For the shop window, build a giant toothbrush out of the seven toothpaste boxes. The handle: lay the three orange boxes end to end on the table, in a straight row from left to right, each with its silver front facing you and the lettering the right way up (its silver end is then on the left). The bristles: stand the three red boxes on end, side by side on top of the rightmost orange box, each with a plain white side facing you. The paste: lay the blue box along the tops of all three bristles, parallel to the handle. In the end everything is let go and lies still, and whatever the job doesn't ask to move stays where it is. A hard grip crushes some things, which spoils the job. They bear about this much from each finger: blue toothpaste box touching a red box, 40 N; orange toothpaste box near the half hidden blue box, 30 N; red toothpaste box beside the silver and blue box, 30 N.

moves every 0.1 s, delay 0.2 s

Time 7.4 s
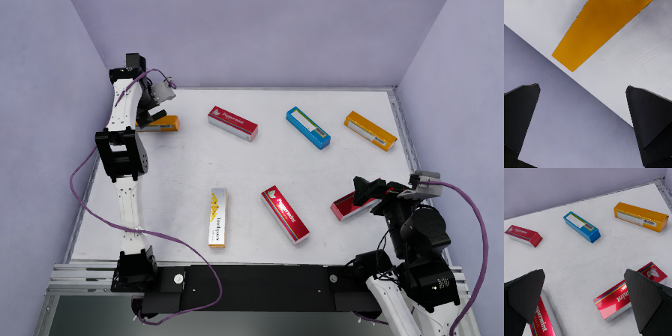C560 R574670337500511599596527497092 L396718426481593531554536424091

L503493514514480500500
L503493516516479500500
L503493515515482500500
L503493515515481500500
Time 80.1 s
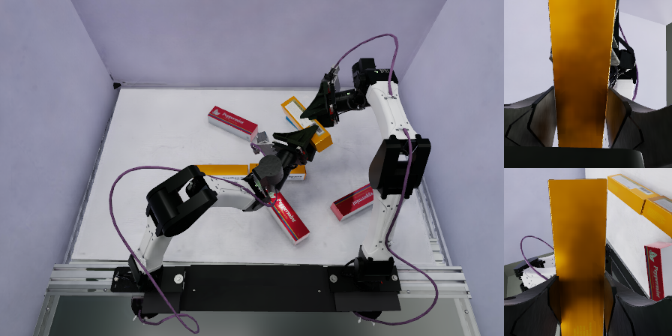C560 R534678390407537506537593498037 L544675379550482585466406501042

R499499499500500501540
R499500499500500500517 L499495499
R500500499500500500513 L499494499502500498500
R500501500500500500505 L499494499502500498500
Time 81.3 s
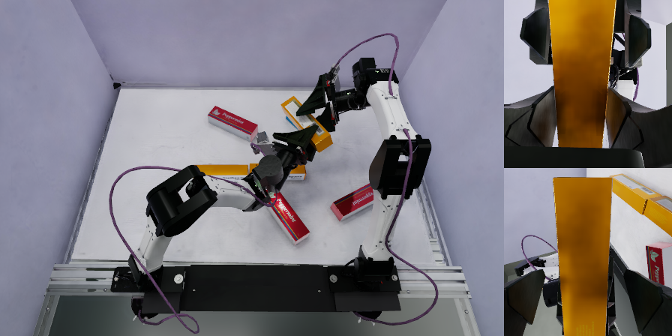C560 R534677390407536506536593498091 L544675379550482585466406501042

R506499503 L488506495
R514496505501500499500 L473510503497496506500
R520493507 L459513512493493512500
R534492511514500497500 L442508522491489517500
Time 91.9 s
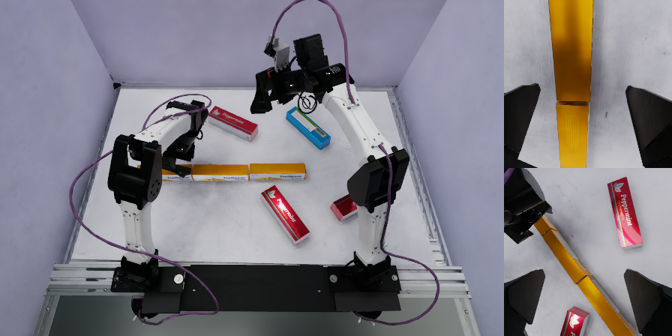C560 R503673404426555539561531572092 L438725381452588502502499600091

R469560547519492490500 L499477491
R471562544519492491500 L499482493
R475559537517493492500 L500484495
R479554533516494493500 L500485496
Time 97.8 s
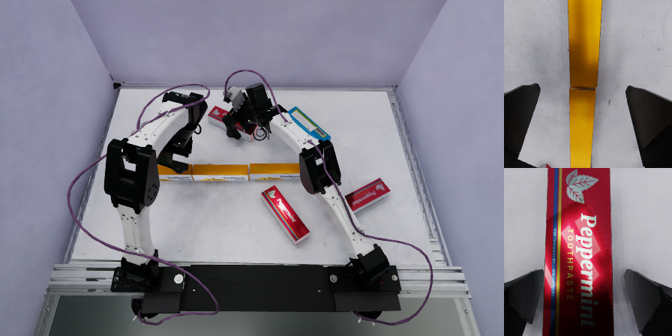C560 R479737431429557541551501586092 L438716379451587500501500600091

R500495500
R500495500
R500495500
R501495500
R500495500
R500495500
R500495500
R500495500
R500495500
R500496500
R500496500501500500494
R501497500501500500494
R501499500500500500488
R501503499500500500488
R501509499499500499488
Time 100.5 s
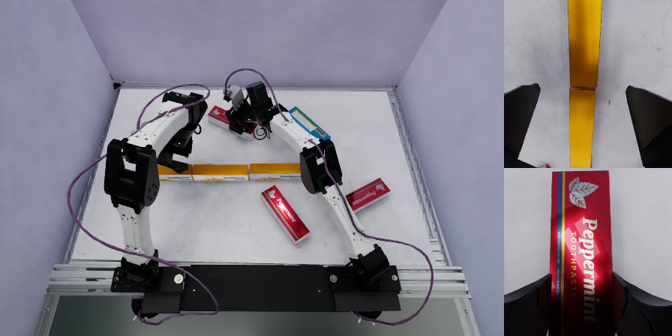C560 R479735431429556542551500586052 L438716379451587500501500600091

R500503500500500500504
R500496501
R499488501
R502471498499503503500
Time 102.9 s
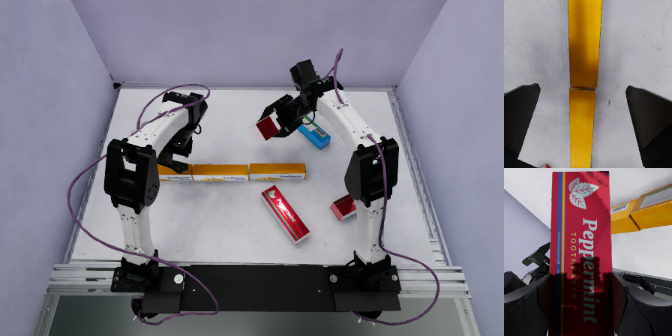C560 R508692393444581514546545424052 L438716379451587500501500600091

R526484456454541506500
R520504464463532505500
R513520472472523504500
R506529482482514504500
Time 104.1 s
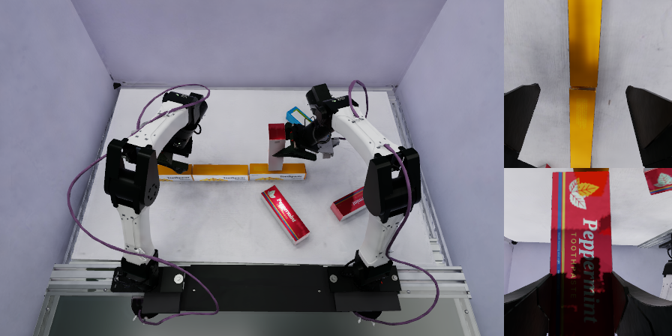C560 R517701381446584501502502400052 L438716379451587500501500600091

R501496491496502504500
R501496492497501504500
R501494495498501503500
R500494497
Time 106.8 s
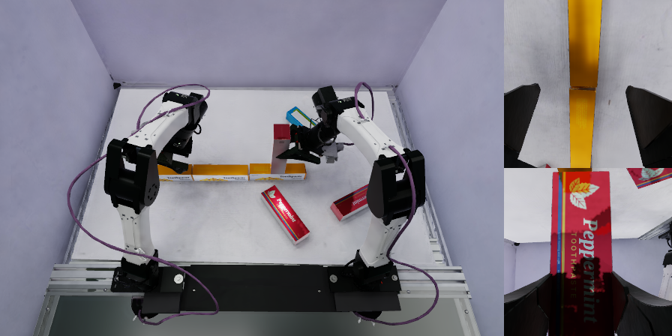C560 R520700378443582497498495400052 L438716379451587500501500600091

R500502503503498499500
R500502503503498499500
R500502503503498499500
R500502503502498499500
R500502502
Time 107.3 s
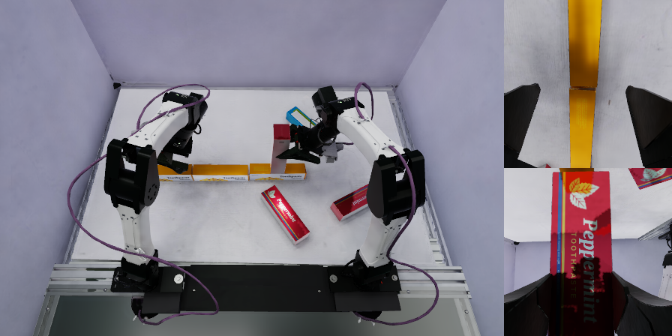C560 R520700378443582498499496400052 L438716379451587500501500600091

R500502502
R500502502
R500502502
R500502502
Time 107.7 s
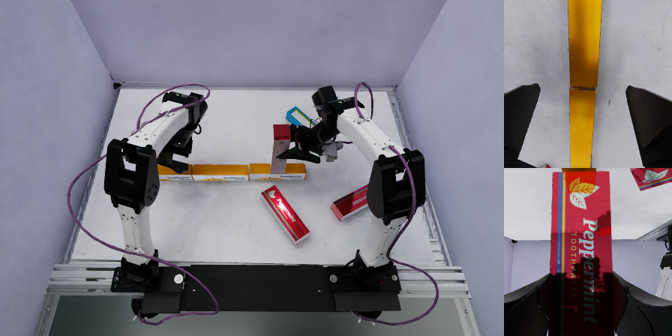C560 R520700378443582498500498400052 L438716379451587500501500600091

R500501502
hold
hold
hold
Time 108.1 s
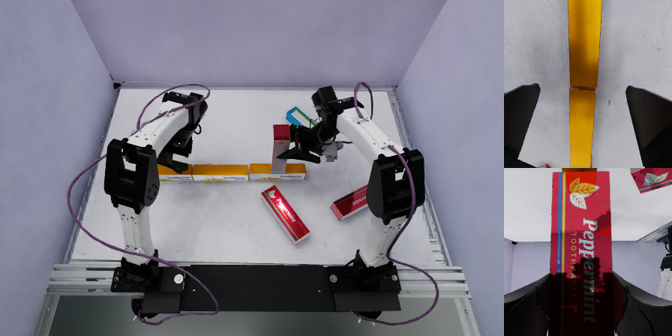C560 R520701379444582498500498400052 L438716379451587500501500600091

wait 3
R500496499
R500493499
R500483499
R500477497
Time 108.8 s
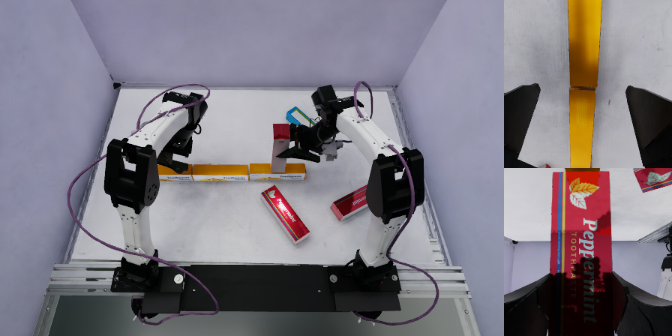C560 R520700379443582498500498400052 L438716379451587500501500600091

R500470497
R501467495
R501487496
R502511496498499499500
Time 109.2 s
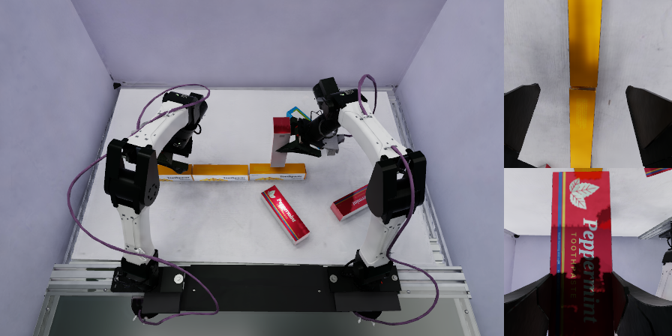C560 R520693380443582500500501400052 L438716379451587500501500600091

R502529496497499499500
R502537496
R501533499
R500527501
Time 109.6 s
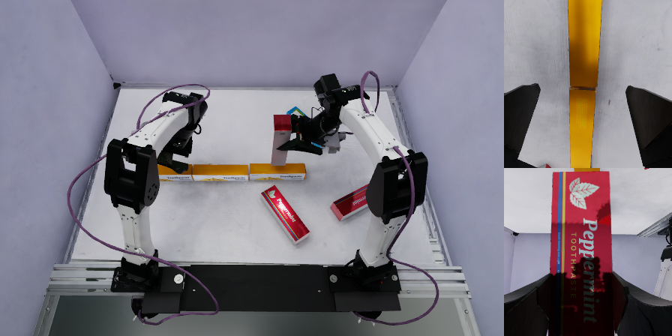C560 R520692380443582499501499400052 L438716379451587500501500600091

R500520502
R500516501
R501513500
R501511499
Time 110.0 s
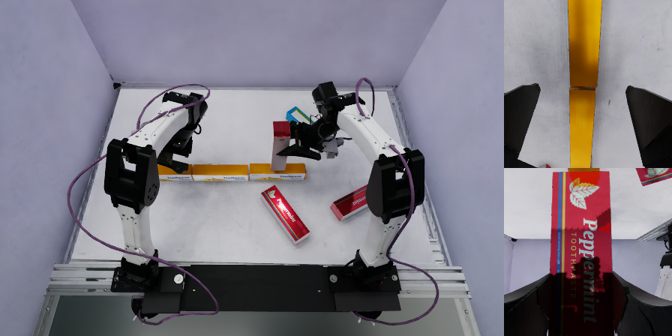C560 R520698380443582498501499400052 L438716379451587500501500600091

R501511498
R501510498
R501510498
R501508498
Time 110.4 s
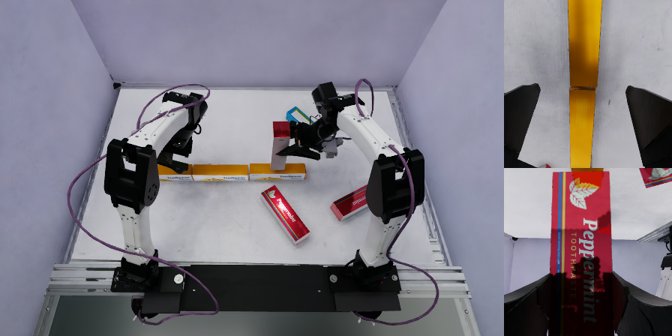C560 R520699380443582499501500400052 L438716379451587500501500600091

R501505499
R501503500
hold
hold
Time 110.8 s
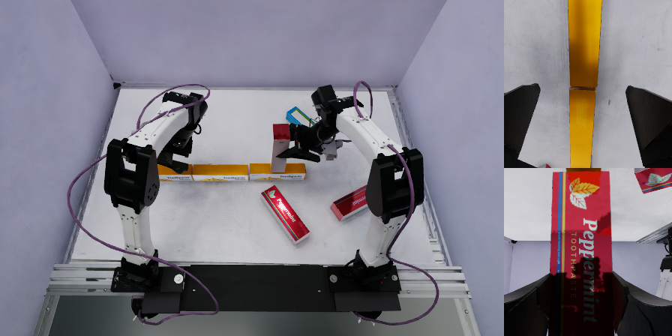C560 R520701379443582498501499400052 L438716379451587500501500600091

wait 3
R500501499
R500503499
R500506499
R500508499
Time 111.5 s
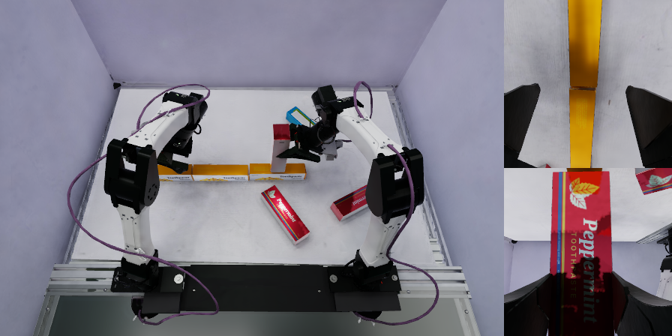C560 R520702379443582498501499400052 L438716379451587500501500600091

R500508500
R499507501
R499505502
R499504502
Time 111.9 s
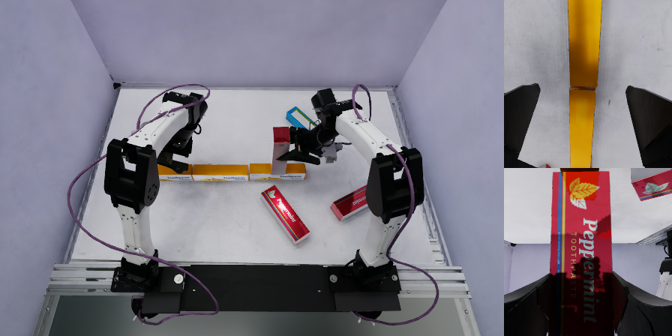C560 R520704379444583498501498400052 L438716379451587500501500600091

R499504501
R499504501
R499502501
R500502501
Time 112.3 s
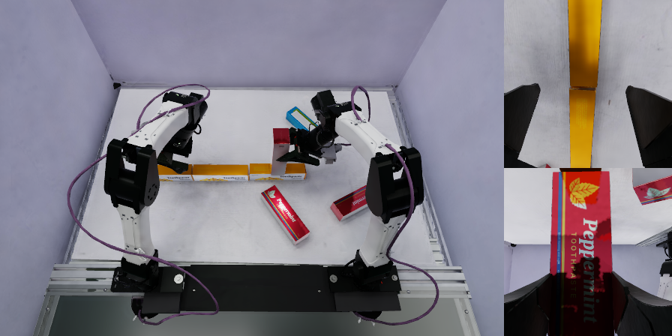C560 R520705379444582498501499400052 L438716379451587500501500600091

R499502501
R499502501
R499502501
R499502501
R500502501
R500502501
R500502501500501499540
R500502501500501499540
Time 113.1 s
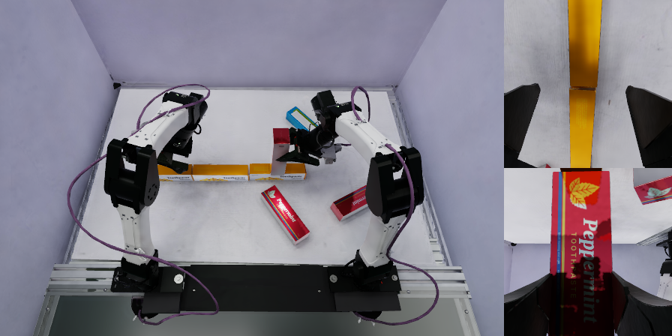C560 R520706379443582498501499400052 L438716379451587500501500600091

R500501500500501499531
R501501498
R501501497
R501500497
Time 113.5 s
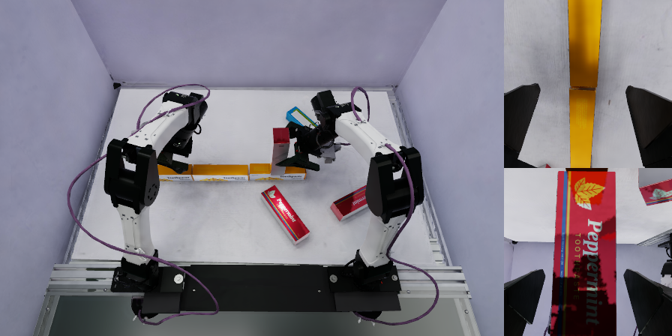C560 R520706380443582500501501400091 L438716379451587500501500600091

R500500497
R507496498
R513492498
R529483499
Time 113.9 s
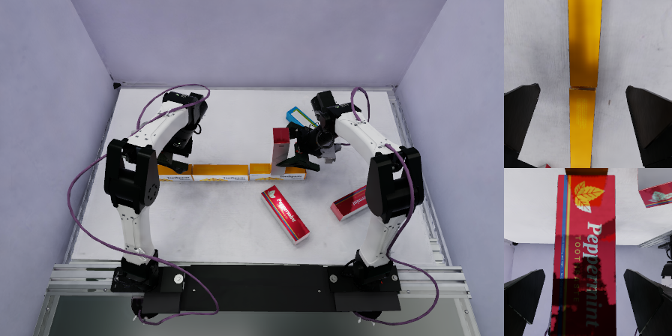C560 R520706380443582500501501400091 L438716379451587500501500600091

R543475500
R554475493505496493500
R555477484510491486500
R550488472513486477500
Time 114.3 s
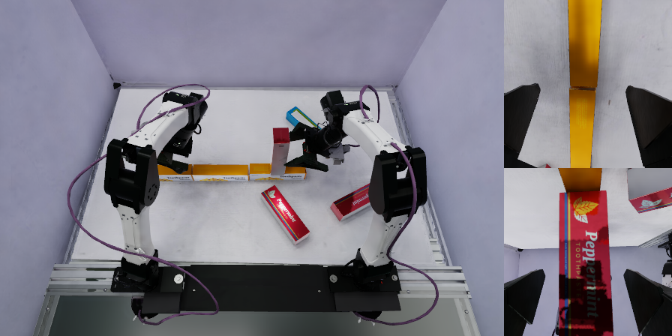C560 R529706380445583498497496400091 L438716379451587500501500600091

R547495466515484471500
R549506463514483467500
R553514463512484464500
R555515467511484463500
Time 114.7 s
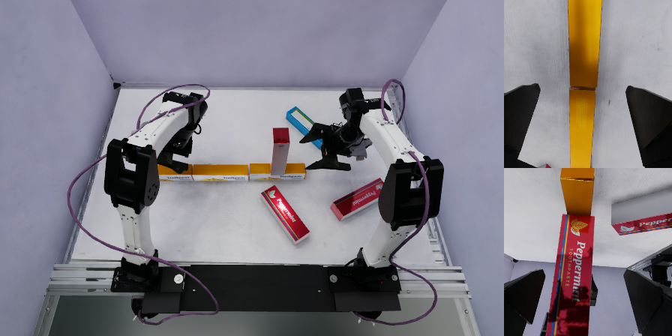C560 R543704374462592503506506400091 L438716379451587500501500600091

R556514470511485462500
R558510475511485461500
R558507477511485461500
R558504480510485461500
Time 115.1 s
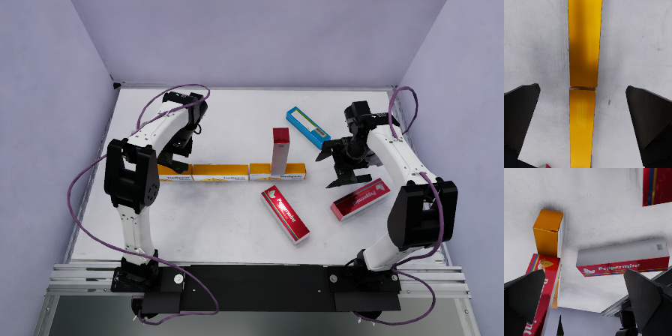C560 R557709362492599507521508403091 L438716379451587500501500600091

R558502481510486461500
R554502484508487463500
R550503488508488466500
R536508496506491475500
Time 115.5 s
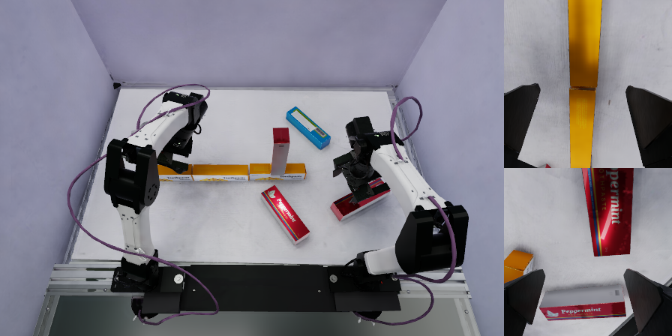C560 R572713353524596513535504406091 L438716379451587500501500600091

R524514503505494483500
R513512509505496489500
R508509510505497493500
R505503510504497494500
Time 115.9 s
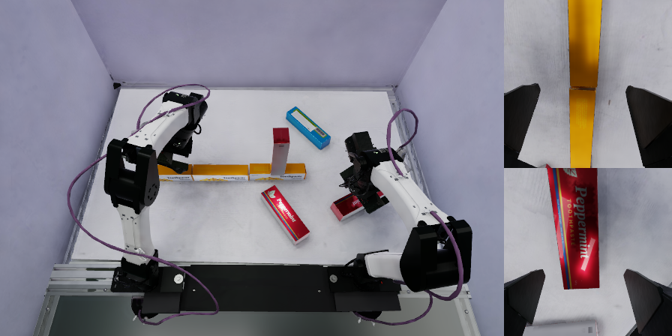C560 R581718348541589517542498409091 L438716379451587500501500600091

R505499509503497495500
R505497507502498495500
R505497506502498495500
R505497505502498495500
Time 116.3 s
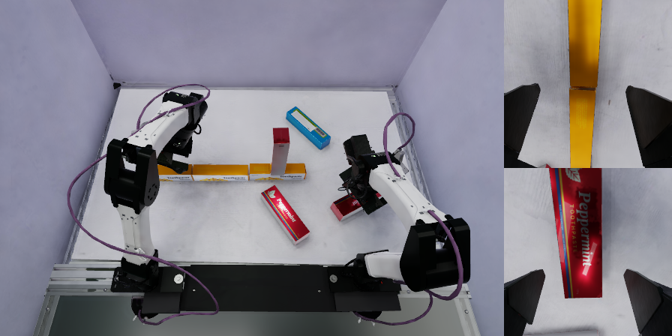C560 R581720349542588520542500409091 L438716379451587500501500600091

R505497505502498495500
R504497504501498496500
R503498502501498497500
R502499501
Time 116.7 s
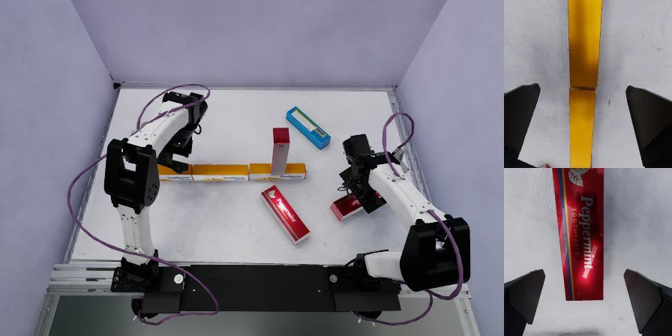C560 R582720350544587521543500410091 L438716379451587500501500600091

hold
hold
hold
hold
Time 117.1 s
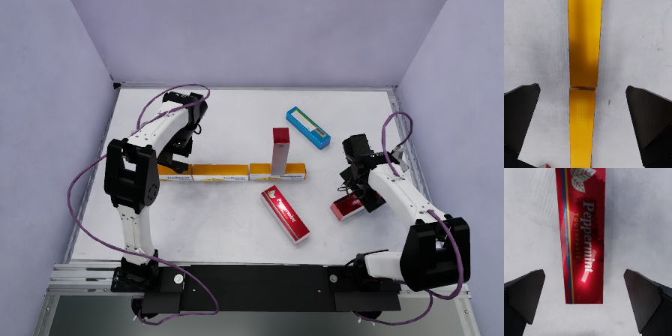C560 R582719350546586522544499410091 L438716379451587500501500600091

R500504500
R501507501
R502515502
R504521504
R506528506
R507531508
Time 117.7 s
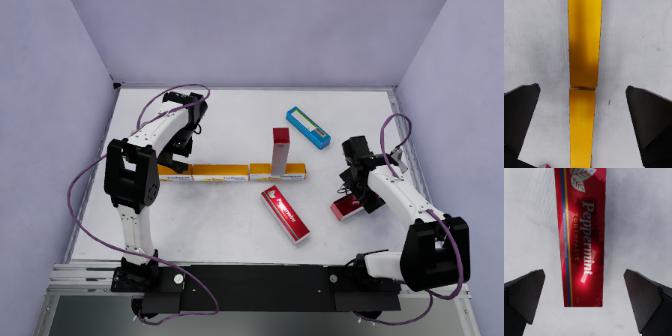C560 R583722350546586523545499411091 L438716379451587500501500600091

R508528510
R508526510502501502500
R506520511503501502500
R504517510503501502500
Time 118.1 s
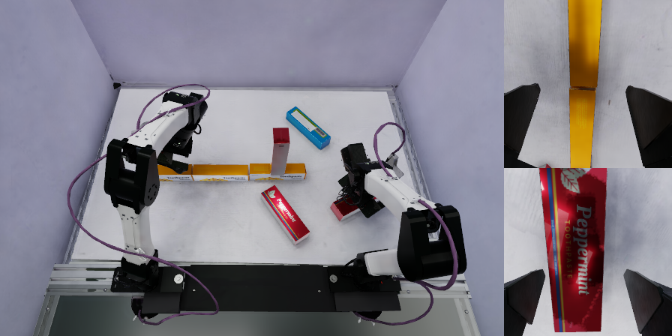C560 R585732350547586521546497411091 L438716379451587500501500600091

R502512508502501503500
R502509506502501503500
R502505504501501503500
R500504502501501503500
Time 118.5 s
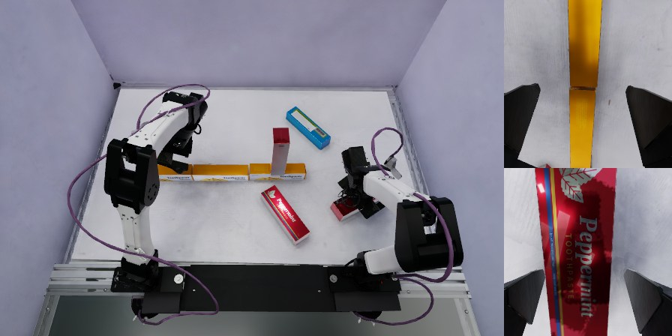C560 R586736352547585522546498411091 L438716379451587500501500600091

R499503502
R499503501500501503500
R499503500499501503500
R499503499499501503500
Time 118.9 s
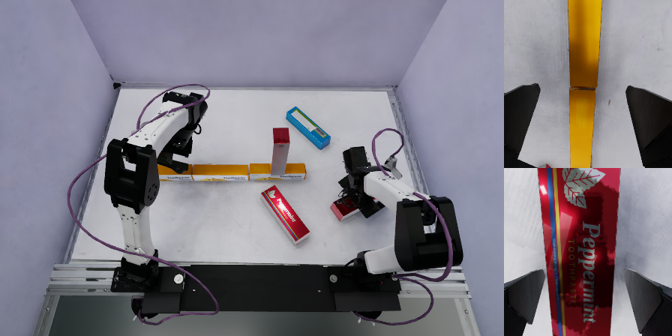C560 R586736353547585523546499411091 L438716379451587500501500600091

R499503499
R498501500
hold
hold
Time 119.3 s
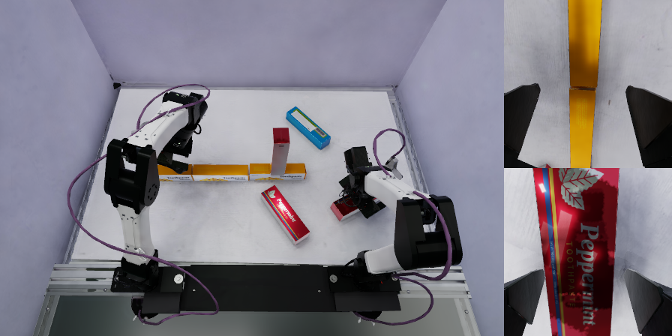C560 R586737353546586522545499411091 L438716379451587500501500600091

hold
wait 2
R500500500500500499494
R500500500500500499494
R500500500500500499488
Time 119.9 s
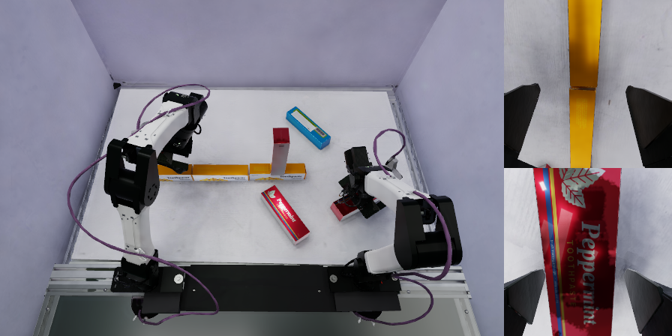C560 R586737353545587522545500411091 L438716379451587500501500600091

R500499501500500500488
R501499501501500500488
R501499501501500500488
R500499501501500500488
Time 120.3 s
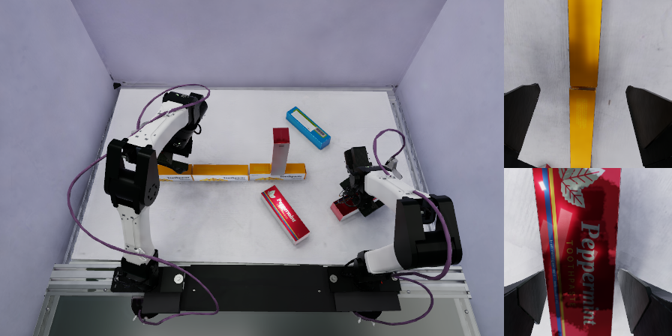C560 R586737353545587522545499411076 L438716379451587500501500600091

R500499501501500500488
R500499501501500500488
R500499501501500500488
R500499500500500500488
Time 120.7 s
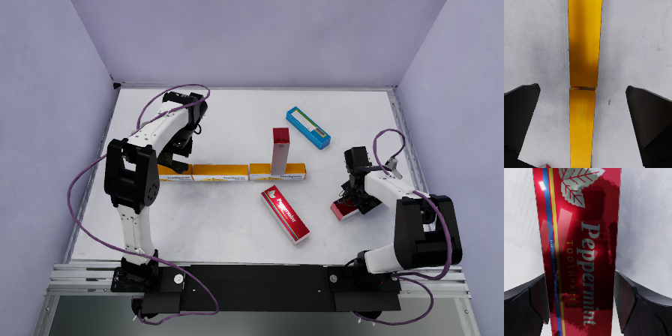C560 R586737353545587522545499411060 L438716379451587500501500600091

R500499500500500499488
R500499500500500500488
R501499500500500500488
R501499500500500500494
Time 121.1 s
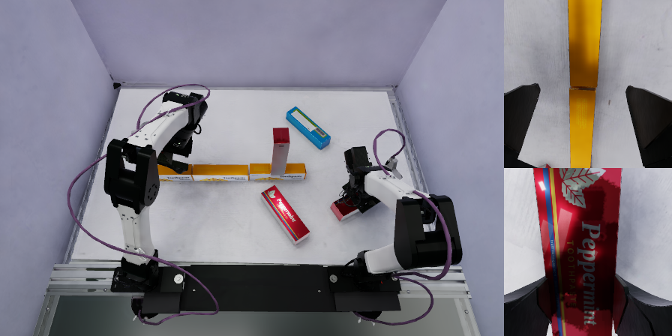C560 R586737353545587522545500411052 L438716379451587500501500600091

R500499500500500500494
R500499500500500500494
R500499500500500500504
R500493500
